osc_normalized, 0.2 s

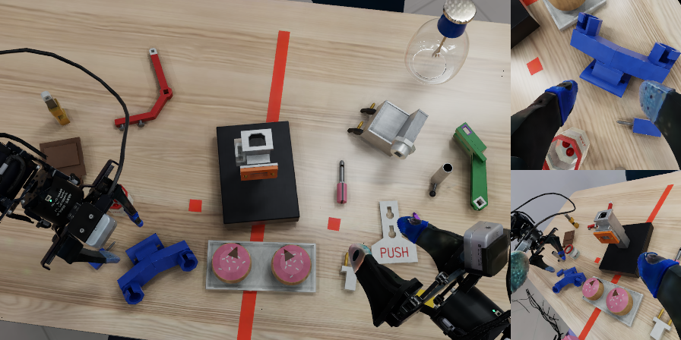R 221 -146 243, 65 73 -22, 52 -64 -57, 90. L 214 177 66, -21 -67 -71, -90 42 -13, 53. Camera 60 -25 895, 32 4 -95, 12 -99 0

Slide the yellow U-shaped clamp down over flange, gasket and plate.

[0.000, 0.000, 0.000, 0.000, 0.000, 0.000, -0.99, -0.030, -0.025, 0.021, -0.073, 0.034, 0.217, -0.14]
